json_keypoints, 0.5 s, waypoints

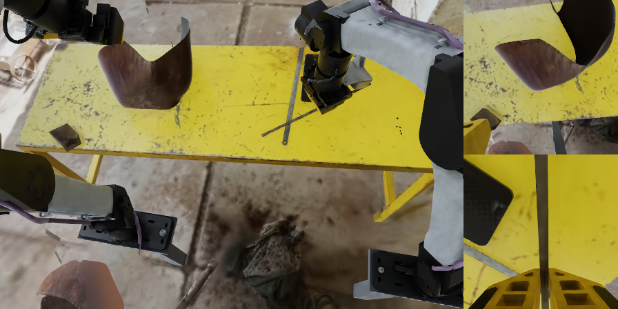R 328 -78 65, 1 1 -100, -81 -59 -1, 6. L 275 355 294, 44 1 -90, 0 -100 -1, 94. Camera -108 -14 699, 41 16 -90, 18 -98 -9
{"right": {"points": [326.7, -79.6, 184.5, 338.4, -70.8, 64.7, 317.6, -86.0, 64.3]}, "left": {"points": [222.5, 353.9, 401.9, 275.0, 297.3, 293.7, 275.1, 411.7, 294.5]}}

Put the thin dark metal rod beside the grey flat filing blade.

{"right": {"points": [294.8, 9.2, 176.3, 297.2, 17.4, 56.2, 290.8, -1.6, 56.4]}, "left": {"points": [222.4, 353.9, 402.0, 275.0, 297.3, 293.8, 275.1, 411.7, 294.5]}}
